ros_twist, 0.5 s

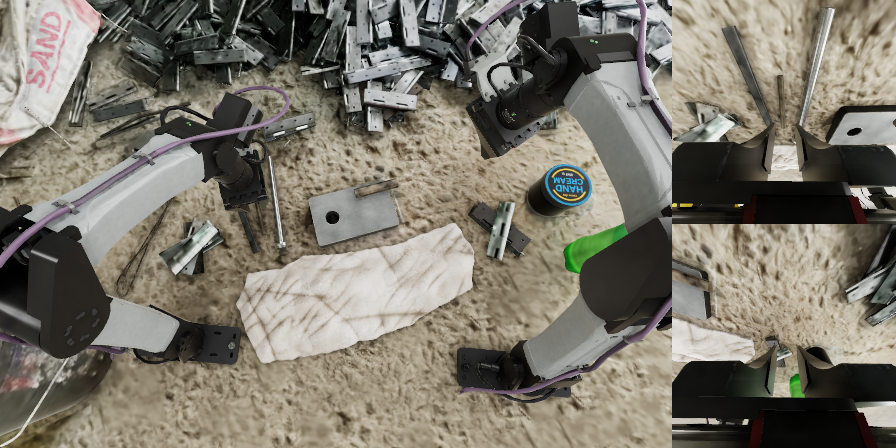R 396 -243 130, 21 18 -96, 64 -77 0, 31. L 279 209 53, 15 2 -99, 31 -95 3, 31. Camera 57 -3 716, 28 6 -96, 8 -100 -4

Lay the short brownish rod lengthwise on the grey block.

right_twist: {linear: {x: 0.000, y: 0.000, z: 0.000}, angular: {x: 0.00, y: 0.00, z: 0.00}}
right_gripper: {position: 0.031}
left_twist: {linear: {x: 0.000, y: 0.000, z: 0.001}, angular: {x: 0.00, y: 0.00, z: 0.01}}
left_gripper: {position: 0.030}
